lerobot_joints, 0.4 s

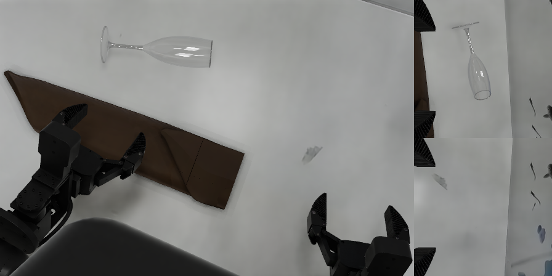R joints 48 -16 5 -117 -10 7 -4, 271 -222 113, 82 11 -57, 13 -99 0, 105. L joints 47 15 -3 -118 9 10 1, 274 216 111, 81 -14 -57, -15 -99 2, 105. Camera 144 4 966, 17 6 -98, 31 -95 0
{"right_j1.pos": 47.9, "right_j2.pos": -15.9, "right_j3.pos": 4.6, "right_j4.pos": -117.1, "right_j5.pos": -9.6, "right_j6.pos": 7.1, "right_j7.pos": -4.1, "right_grip.pos": 100, "left_j1.pos": 46.7, "left_j2.pos": 14.9, "left_j3.pos": -3.4, "left_j4.pos": -117.7, "left_j5.pos": 8.9, "left_j6.pos": 9.8, "left_j7.pos": 1.4, "left_grip.pos": 100}

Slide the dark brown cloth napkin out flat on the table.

{"right_j1.pos": 45.2, "right_j2.pos": -19.4, "right_j3.pos": 7.9, "right_j4.pos": -118.7, "right_j5.pos": -6.7, "right_j6.pos": 12.2, "right_j7.pos": -1.6, "right_grip.pos": 93, "left_j1.pos": 43.1, "left_j2.pos": 20.4, "left_j3.pos": -2.4, "left_j4.pos": -120.9, "left_j5.pos": 9.0, "left_j6.pos": 19.6, "left_j7.pos": -2.1, "left_grip.pos": 94}
